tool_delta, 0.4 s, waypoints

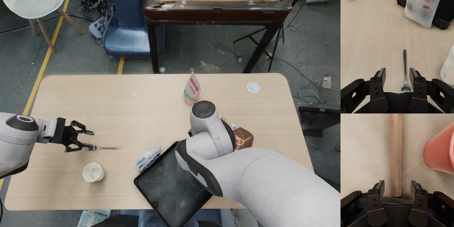R 144 824 191, 15 98 -10, 80 -18 -58, 46. L -365 810 214, 69 72 2, -1 3 -100, 43. Camera 903, 0 92 39, 100 0 0

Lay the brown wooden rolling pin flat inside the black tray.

R500500500500499500501 L508511494497501498499
